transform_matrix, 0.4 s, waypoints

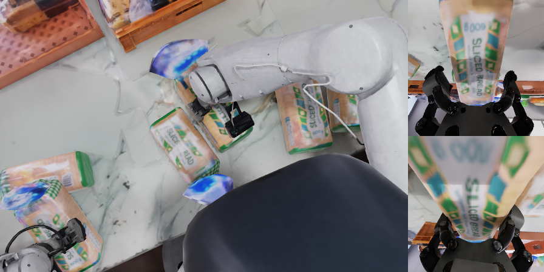R 415 -96 113, 1 0 -100, -17 98 0, 108. L 247 409 150, 22 -1 -98, -7 100 -2, 119. Camera 193 28 1072, 15 -7 -99, -41 -91 0
right matrix: -0.985 -0.174 0.010 0.415 -0.174 0.985 0.003 -0.096 -0.011 0.002 -1.000 0.113; gripper: 0.108
left matrix: -0.973 -0.074 0.221 0.247 -0.077 0.997 -0.008 0.409 -0.219 -0.025 -0.975 0.150; gripper: 0.119

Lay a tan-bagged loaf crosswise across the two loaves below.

right matrix: -0.985 -0.173 0.007 0.413 -0.173 0.985 -0.001 -0.097 -0.007 -0.002 -1.000 0.078; gripper: 0.084
left matrix: -0.973 -0.072 0.221 0.262 -0.075 0.997 -0.007 0.409 -0.220 -0.024 -0.975 0.129; gripper: 0.116
